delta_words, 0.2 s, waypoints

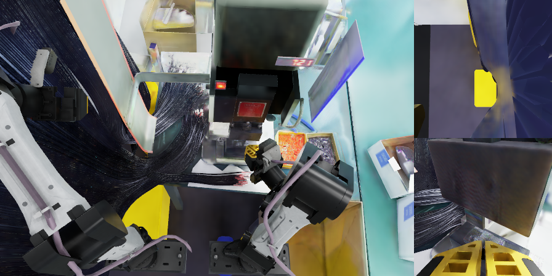R 119 773 310, -53 18 83, 84 3 53, 1. L -314 513 308, 2 88 47, 100 0 -5, 94. Camera 898, 0 91 41, 100 0 0

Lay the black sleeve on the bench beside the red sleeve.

R left 1 near 3 tipaway 0 close 1 L tipaway 0
